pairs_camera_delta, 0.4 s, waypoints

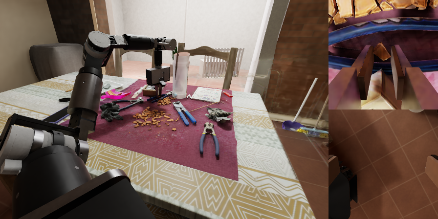R 538 340 -149, 19 75 64, 65 39 -66, 74. L -33 -87 951, 0 89 46, -75 30 -58, 15. Base. Head 50 28. Camera 387, 0 -89 -46

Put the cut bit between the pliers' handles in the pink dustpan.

R: position x=+0 y=+0 z=+0 | L: position x=+0 y=-19 z=-10 grip=-2 | base forward=+0 left=+0 turn_left=+0.0 | head pan=-0.1 tilt=+0.0
